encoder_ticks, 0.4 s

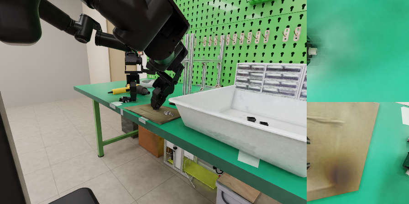R joints -42 -31 64 -82 1 29 62, 470 -84 30, -4 45 -89, 100 9 0, 26. L joints -63 16 -77 -50 95 77 26, 473 133 21, 0 0 -100, -47 -88 0, 24. Camera -11 -660 255, 60 75 -27, 78 -63 0
1565,1691,2782,1119,2058,2376,2758,26,1327,2233,1169,1478,3126,2921,2346,24

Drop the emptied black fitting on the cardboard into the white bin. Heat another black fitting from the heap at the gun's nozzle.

1561,1680,2777,1093,2055,2396,2765,0,1322,2244,1181,1462,3160,2936,2383,0
